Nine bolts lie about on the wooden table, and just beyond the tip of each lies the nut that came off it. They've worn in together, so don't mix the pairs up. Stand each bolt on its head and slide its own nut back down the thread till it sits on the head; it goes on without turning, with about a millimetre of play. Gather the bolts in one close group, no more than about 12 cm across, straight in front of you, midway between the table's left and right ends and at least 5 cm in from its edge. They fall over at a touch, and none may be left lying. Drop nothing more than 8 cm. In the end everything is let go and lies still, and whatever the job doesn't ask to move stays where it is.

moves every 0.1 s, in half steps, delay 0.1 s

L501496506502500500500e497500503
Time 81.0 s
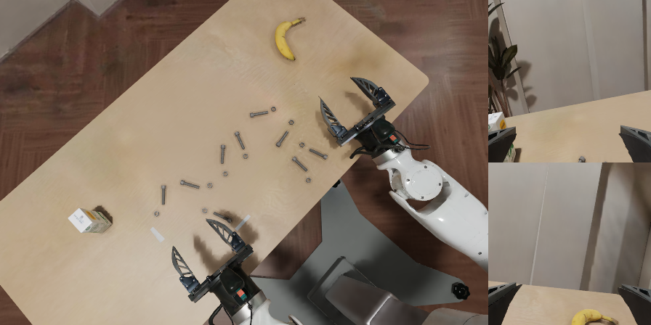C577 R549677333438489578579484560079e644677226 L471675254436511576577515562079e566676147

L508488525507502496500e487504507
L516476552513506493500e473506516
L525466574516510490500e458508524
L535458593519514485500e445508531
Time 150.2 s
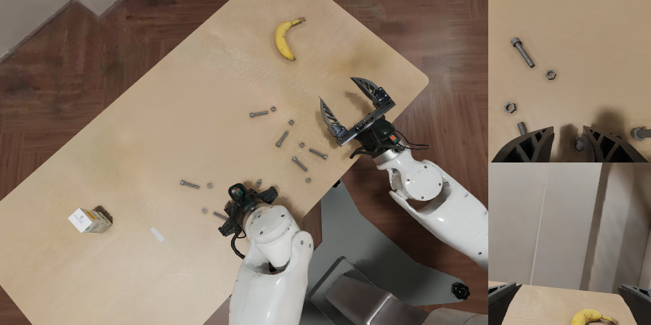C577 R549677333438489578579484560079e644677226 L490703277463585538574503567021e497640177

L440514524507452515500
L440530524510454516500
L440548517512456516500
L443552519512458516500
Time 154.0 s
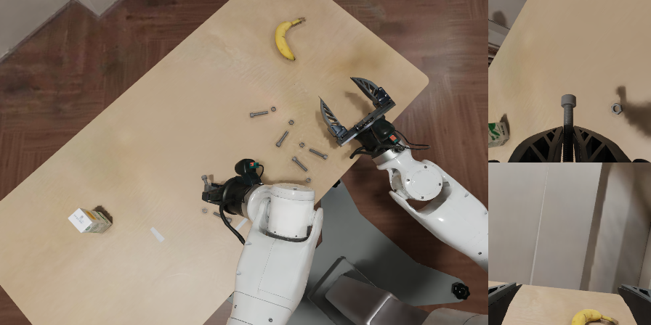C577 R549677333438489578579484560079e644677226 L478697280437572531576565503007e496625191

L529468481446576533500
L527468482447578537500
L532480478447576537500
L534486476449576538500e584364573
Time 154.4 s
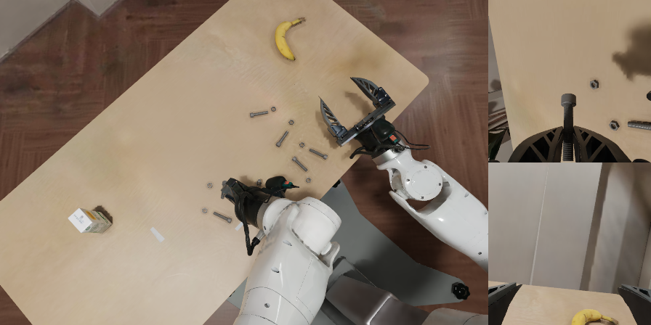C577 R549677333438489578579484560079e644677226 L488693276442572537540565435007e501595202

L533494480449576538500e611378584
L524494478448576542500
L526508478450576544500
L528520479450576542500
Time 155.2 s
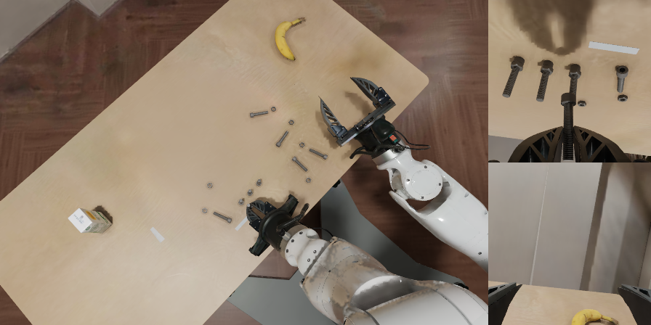C577 R549677333438489578579484560079e644677226 L501705270448570548434502425007e537580227

L503556495490516510500e476552512
L501540496
L498518498
L496506501
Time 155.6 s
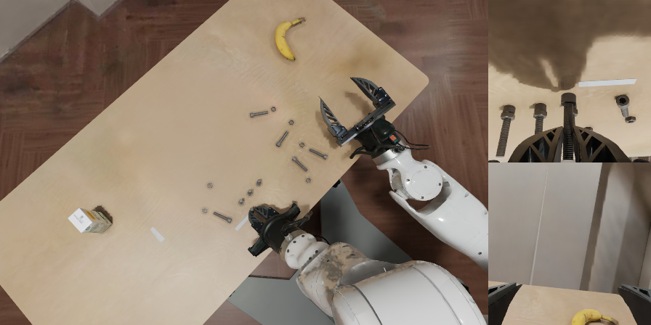C577 R549677333438489578579484560079e644677226 L502713270448570549429496430007e537589230

L496498501
L496498501
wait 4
L498502500502498500500
L498506500506494501500
L500510498506494501500
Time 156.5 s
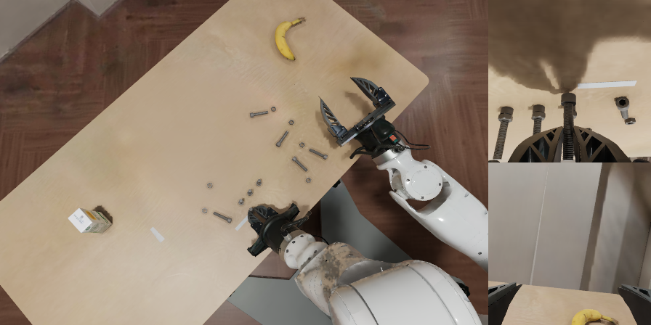C577 R549677333438489578579484560079e644677226 L501713270447569549430497428007e535590230

L504512499506496499500e463518490
L502506500503498497514e460512486
L502506498502496498514
L502504500500498500510
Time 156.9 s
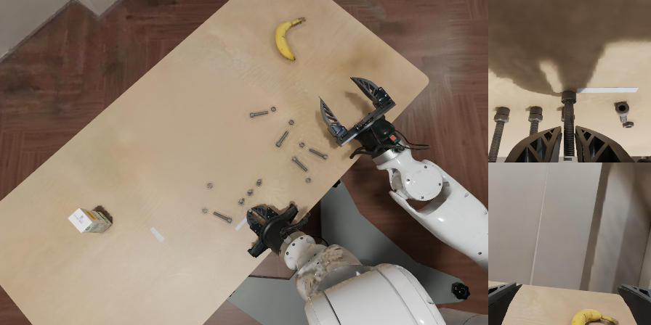C577 R549677333438489578579484560079e644677226 L501714269446568550432499427018e531592229

L504502501
hold
Le493500497
Le493500497
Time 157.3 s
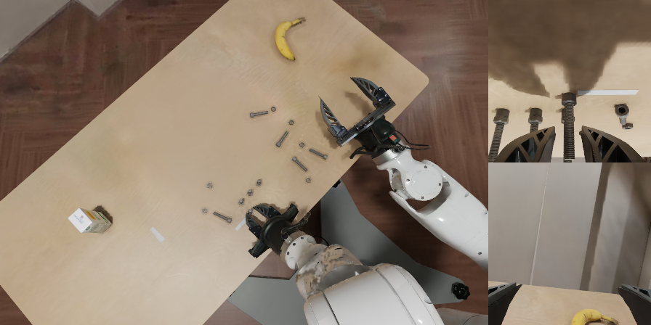C577 R549677333438489578579484560079e644677226 L501714270446568550432498427019e531592229

hold
hold
hold
L500486500
L498470500
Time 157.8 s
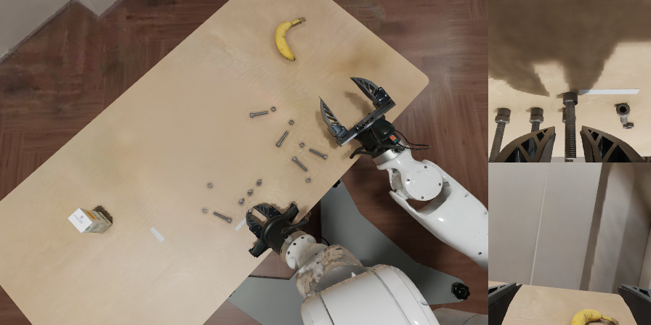C577 R549677333438489578579484560079e644677226 L502714270446568550432499427019e529590227

L483444508510490488500
L469428515517478476500e436434441
L456446522531456456500e395462415
L461476525544440439500
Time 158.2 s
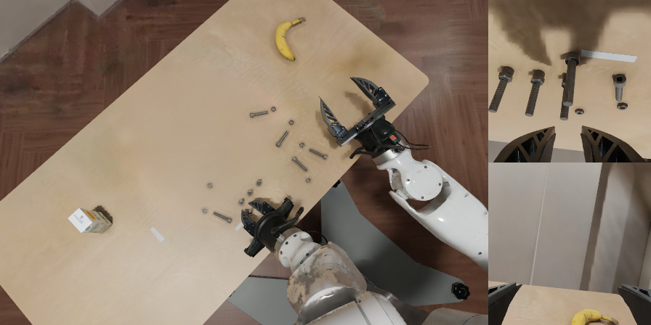C577 R549677333438489578579484560079e644677226 L496703272450571549446519418019e518585217

L462498523544432433500
L464508520542430431500
L466512522540428432500
L466514520536426432500
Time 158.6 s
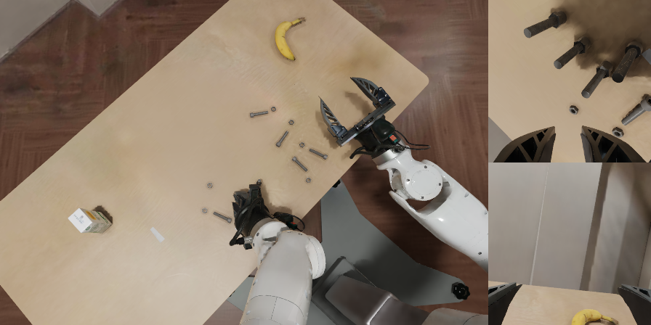C577 R549677333438489578579484560079e644677226 L489704276462578549509556418019e499592198

L467516520532426431500
L467518520530426432500
L466520520528422434500
L467522520524422435500
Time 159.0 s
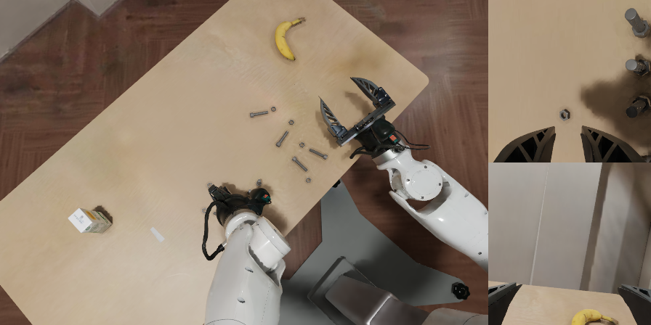C577 R549677333438489578579484560079e644677226 L483707280475583549574549454019e491606186

L469524519520424434500
L467526520517424437500
L471528517511436448500
L477528515507448459500
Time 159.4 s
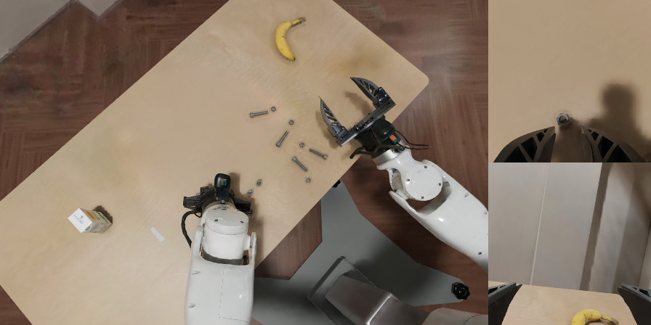C577 R549677333438489578579484560079e644677226 L478712283486586549599516500019e490616183

L487526515505470476500
L492526512502488489500
L499516506
L501504504
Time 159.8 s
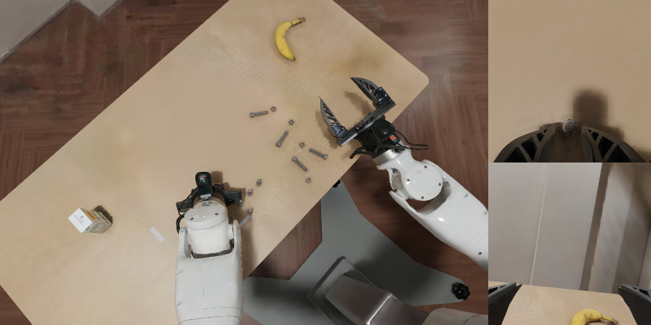C577 R549677333438489578579484560079e644677226 L475717285490587549598500519019e492622185

L503498503
L503500503
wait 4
L501508504500498500500
L499516506
L499522506500496500500
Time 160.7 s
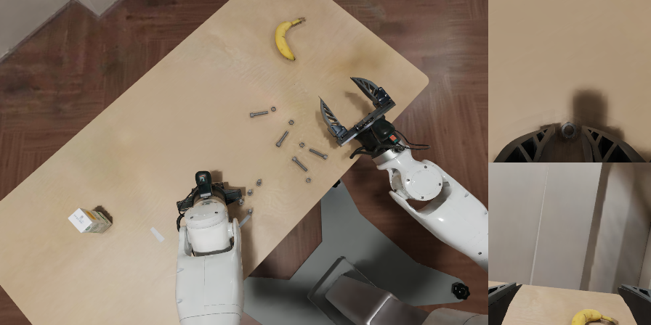C577 R549677333438489578579484560079e644677226 L475718286490587549598500520019e493623186

L497522507
L499518504500496500500
L498512502
L500506500500498500494
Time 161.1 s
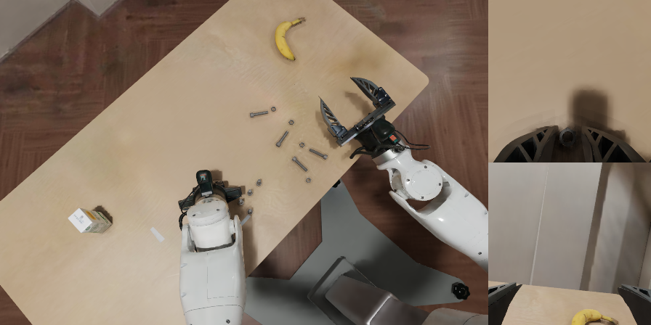C577 R549677333438489578579484560079e644677226 L475722287489587549597500522019e494625188

L500502502500500502494
L500500502500500502490
L502500500500500500491
L502502500500500500493
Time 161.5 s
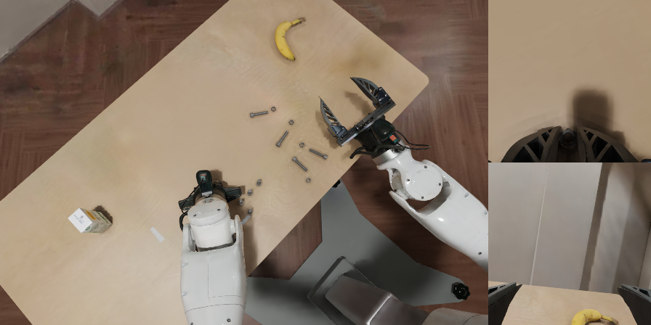C577 R549677333438489578579484560079e644677226 L475722287488586549597500523013e494626188

L502502500500500500495
L502500500500500500495
L502500500500500500504
L502484498
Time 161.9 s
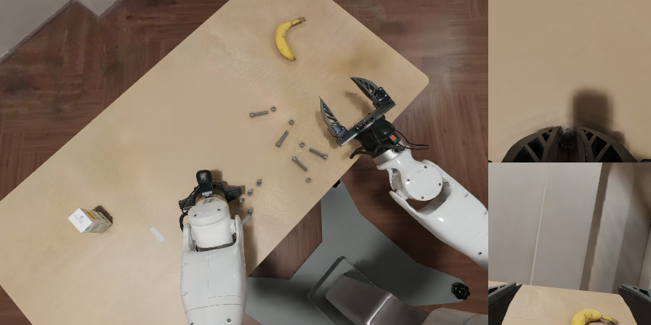C577 R549677333438489578579484560079e644677226 L475722287488586549597500523012e494625187

L502468498
L515434486509498504500
L535412474520496506500
L569428450530498506500
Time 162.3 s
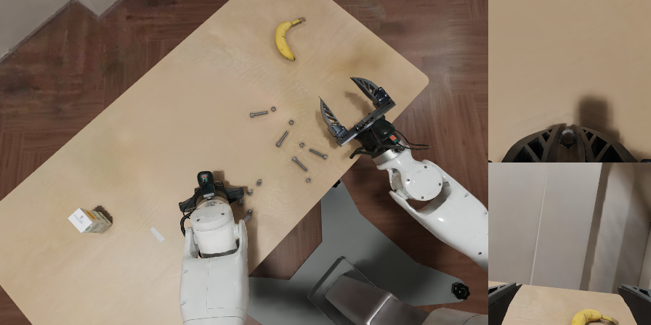C577 R549677333438489578579484560079e644677226 L477711284485583554597502525012e491623179

L590452435535498509500
L600486424532498507500
L598504427530498506500
L579514439525498503500e513534440
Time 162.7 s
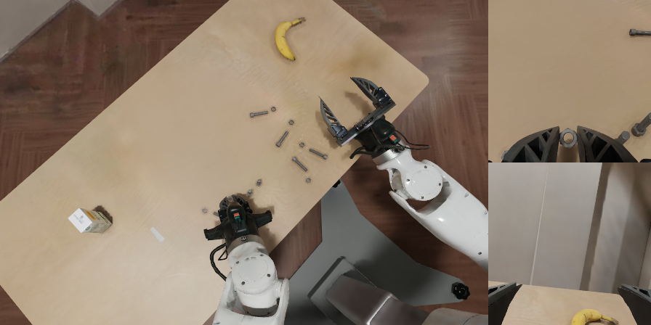C577 R549677333438489578579484560079e644677226 L491704274478567571596502528012e489622162

L563520451521498501500e513534458
L537518473513498501500
L523520485506500501500
L507508496
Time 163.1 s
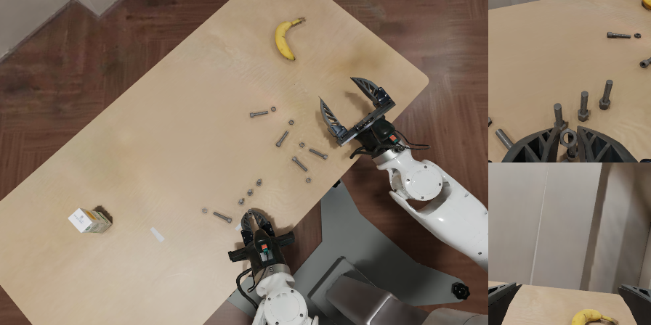C577 R549677333438489578579484560079e644677226 L502706267476555580596500529012e491627154

L503506497
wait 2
L498502502
L499506504
L497506505
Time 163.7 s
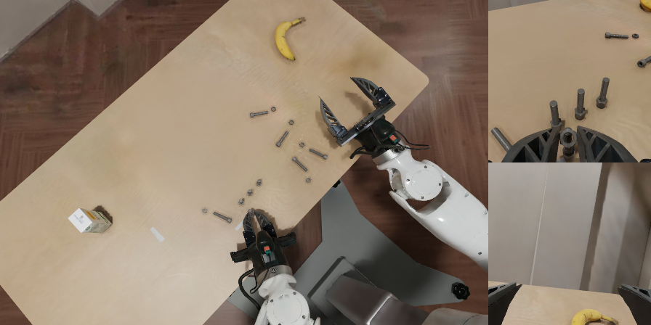C577 R549677333438489578579484560079e644677226 L502708267476555580596500529012e491628155

L497506507
L497504507
L499504506
L499504504
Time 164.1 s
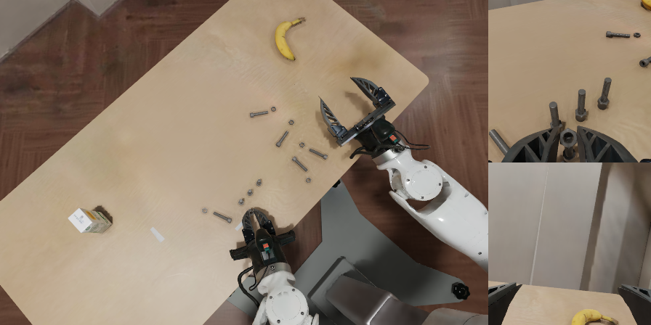C577 R549677333438489578579484560079e644677226 L502709268475555580596501529012e491629156

L499502504
L499502504
L499502506
L499502504
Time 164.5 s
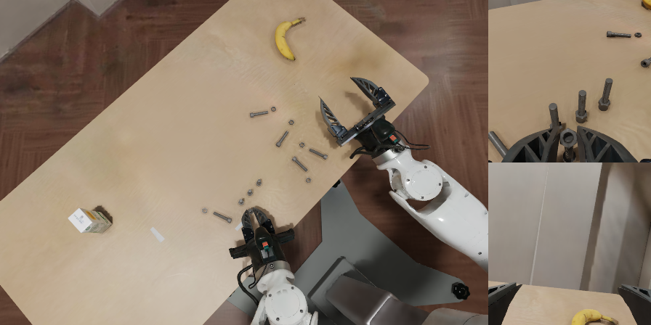C577 R549677333438489578579484560079e644677226 L501709269475555580596501529012e492629157

L499502504
hold
hold
hold
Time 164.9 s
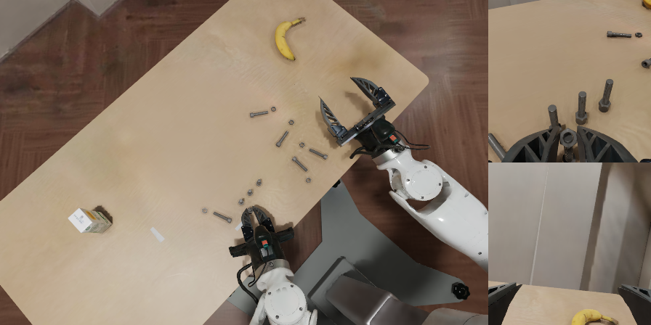C577 R549677333438489578579484560079e644677226 L501710269476555580596501529012e491629158

hold
L500502500
L500504500
L500504500491500496500
L500504500482500494500
L500504500470500492500
L502506498463500490500
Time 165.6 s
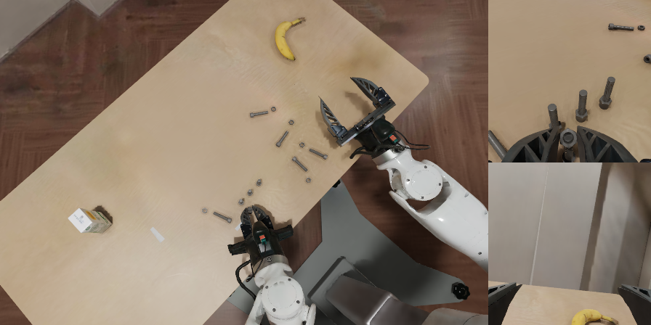C577 R549677333438489578579484560079e644677226 L501710270478565573596500530012e491628160

L502512498461500488500
L498514498461500490500
L498522498468500493500
L497530497476500493500
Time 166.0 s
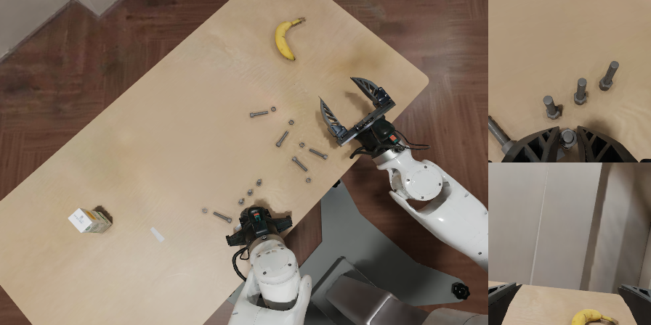C577 R549677333438489578579484560079e644677226 L502714269484584552596500529012e490625167

L495516503489500498514
L495508503498500500509
L496504501500500500505
hold
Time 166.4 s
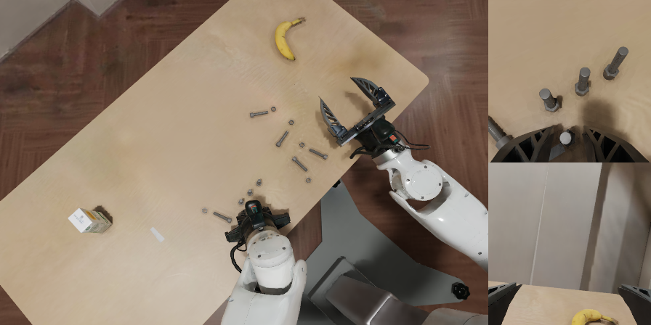C577 R549677333438489578579484560079e644677226 L501716269485586548596500530022e490625171

hold
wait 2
L500484498
L500466498
L484436500497488495500
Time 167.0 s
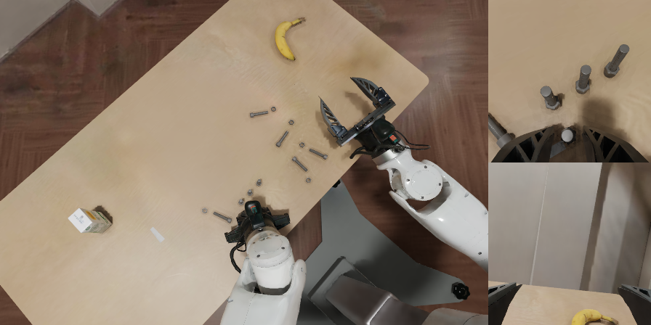C577 R549677333438489578579484560079e644677226 L501714269485587548596500529021e490624171

L467416497492476490500
L449442499486454485500
L444482496479434478500
L445516494475428479500
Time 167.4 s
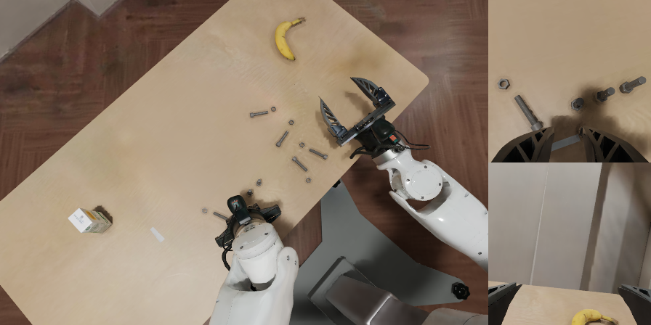C577 R549677333438489578579484560079e644677226 L494705266485594531581493559021e490621173

L448528497476428483500
L460538495479438490500
L467540497485450495500
L481538498491472496500
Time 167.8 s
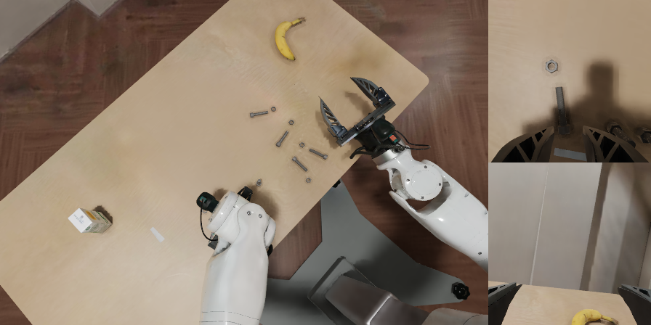C577 R549677333438489578579484560079e644677226 L486711265484598510547499588021e492624183

L489532498496488499500
L498516498
L500506500
hold
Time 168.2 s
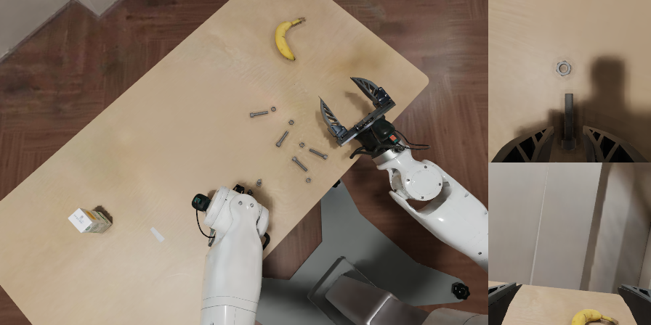C577 R549677333438489578579484560079e644677226 L484715265484598507543500590021e494626187

hold
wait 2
L498512500
L498524500
L500530498
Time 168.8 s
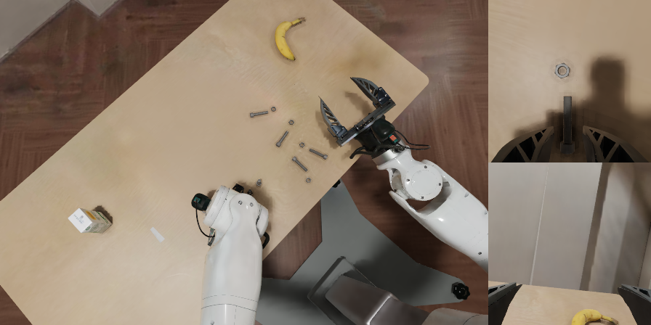C577 R549677333438489578579484560079e644677226 L484717266484598508543500591021e494627187

L502530498
L500522498
L500514498
L500506498500500500494
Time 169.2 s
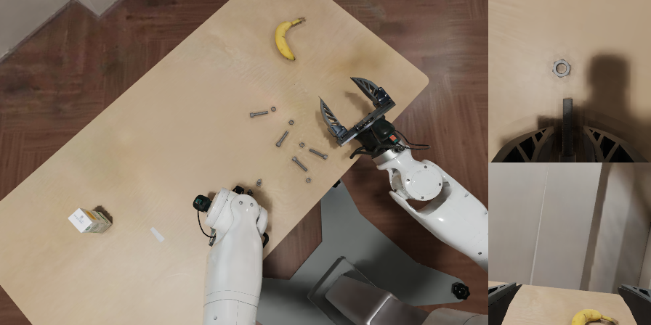C577 R549677333438489578579484560079e644677226 L484722266484598508542500591021e495629188

L500504498500502500494
L500502498500500500489
L500502498500500500491
L500500498500500500493
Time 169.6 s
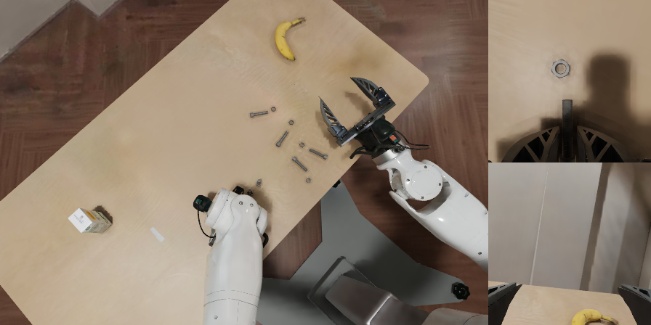C577 R549677333438489578579484560079e644677226 L484722266484598508543500590007e495629188

L500500498500500500495
L500500498500500500495
L499490496498508498495
L499480496496516499504
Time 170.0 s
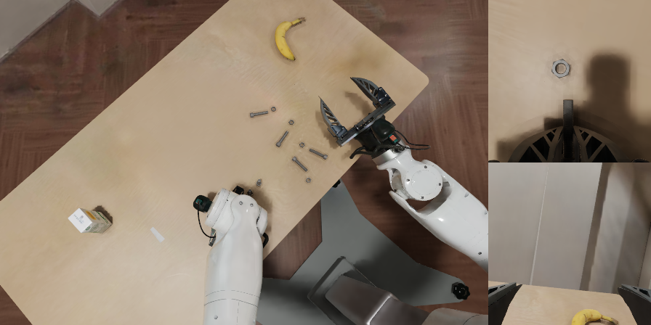C577 R549677333438489578579484560079e644677226 L484722265484598508544500590007e495629188

L498474492492546500500
L497476486485574499500
L496482480483590498500
L493486479485596495500
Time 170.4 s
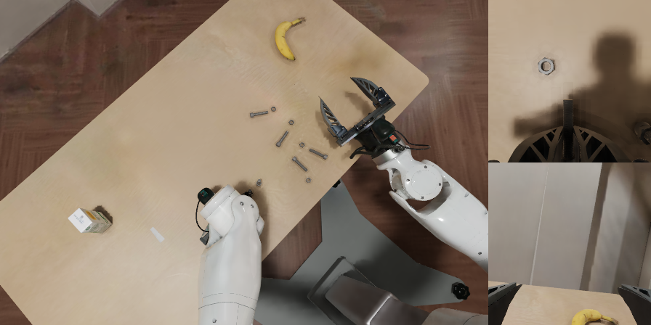C577 R549677333438489578579484560079e644677226 L485718263489599505582506558007e494624188

L494490475485598495500
L496494474487598495500
L492492471487610495500e505394542
L493492461482626492500e512394546
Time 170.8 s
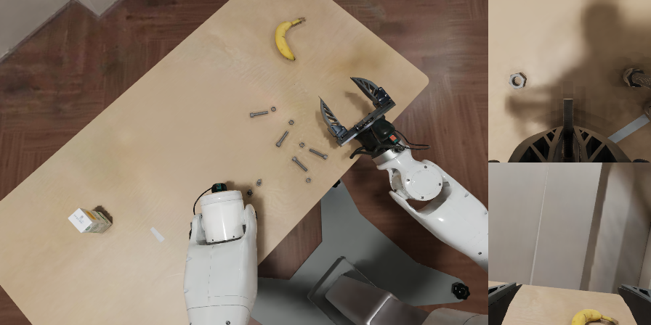C577 R549677333438489578579484560079e644677226 L485718262495600506600505506007e493615190

L490494447479644490500e518402545
L487492433477656491500e519416541
L482494420475660491500e517432529
L480494418478650493500e513454520
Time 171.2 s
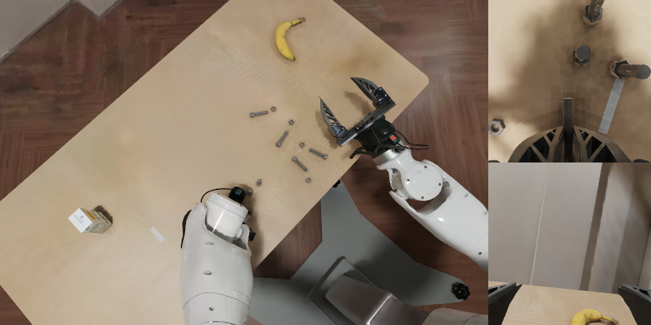C577 R549677333438489578579484560079e644677226 L486718259504600504573499431007e495604196

L479498435488630492500
L487500460497610488500
L494504473503598485500
L495506477505594485500
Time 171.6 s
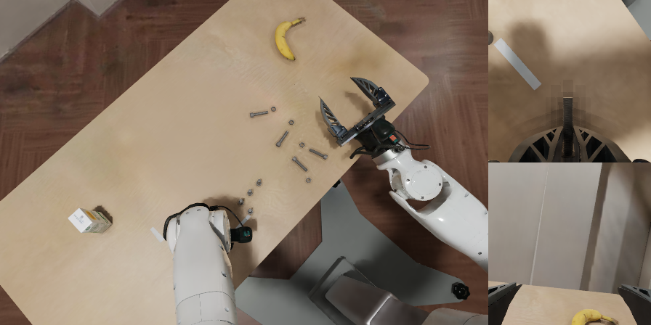C577 R549677333438489578579484560079e644677226 L484718249511599493493494400007e496600198

L495508479505578487500
L498510482506562488500
L499512486503536493500
L499514486501516496500
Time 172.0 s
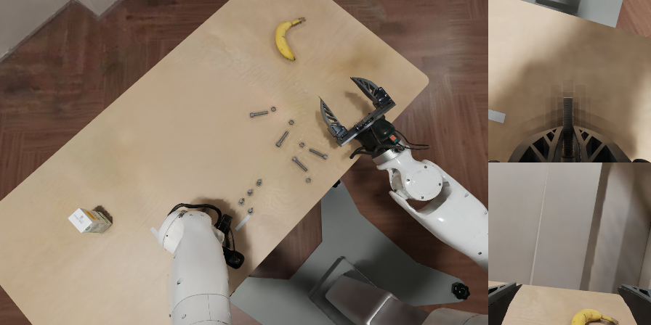C577 R549677333438489578579484560079e644677226 L484720246514599491451499413007e496601198

L498514492
L499510496
L500506500500498500515
L500504500500498500515
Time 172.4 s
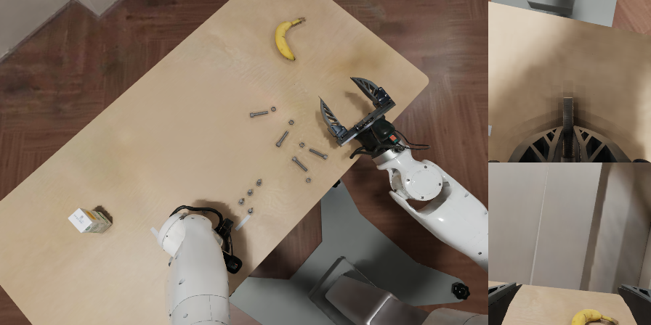C577 R549677333438489578579484560079e644677226 L483722245515598490447500415010e496603198

L500502502500500500511
hold
hold
hold
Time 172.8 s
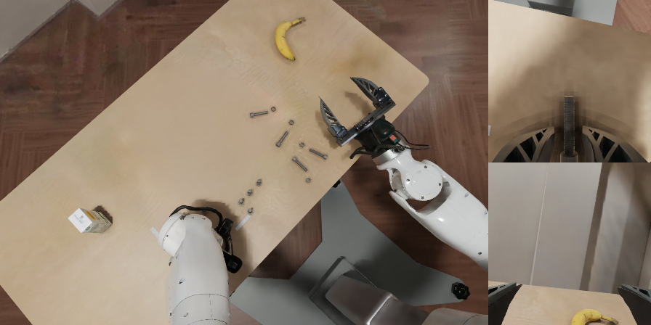C577 R549677333438489578579484560079e644677226 L483722245515598490447500415021e496602197

hold
L502484500
L503470497
L505466497503470512500
L509472494503442522500
L516478488505428523500
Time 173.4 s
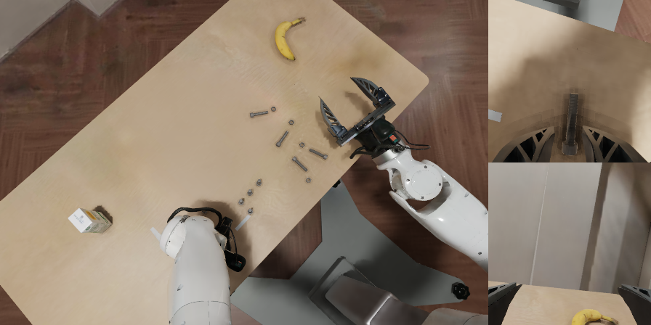C577 R549677333438489578579484560079e644677226 L484717245508599494466497406021e495597194

L514482489510420525500
L516486488513418524500
L517488492517420521500
L519492492522420518500
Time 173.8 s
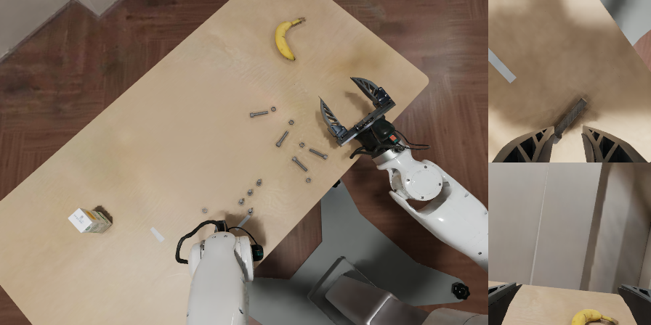C577 R549677333438489578579484560079e644677226 L485715244492600502518504402021e493593188

L517494492526420517500
L521496491530422514500
L521498491531424511500
L523502491535424509500
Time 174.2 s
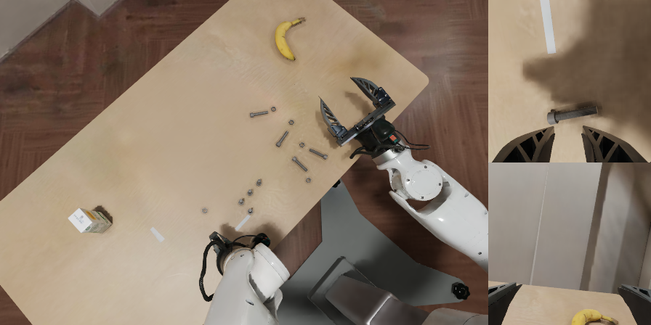C577 R549677333438489578579484560079e644677226 L486713243473595513567528432021e489600177

L523504491538424506500
L520506489546422504500
L513502487550414505500e510576461
L512504479558408503500
